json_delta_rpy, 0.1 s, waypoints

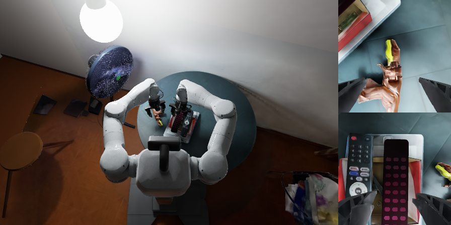R 433 -84 113, -26 9 -96, 31 95 0, 54. L 469 71 70, -23 -12 -97, -44 90 0, 74. Camera -191 -12 1305, 48 0 -88, 3 -100 2

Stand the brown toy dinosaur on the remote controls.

{"right": {"position": {"x": -0.1, "y": -0.8, "z": -0.5}, "rotation": {"roll": -0.3, "pitch": -0.1, "yaw": 0.5}, "grip": 0.68}, "left": {"position": {"x": 0.6, "y": -0.3, "z": 0.8}, "rotation": {"roll": -0.1, "pitch": 0.0, "yaw": 0.0}, "grip": 0.93}}
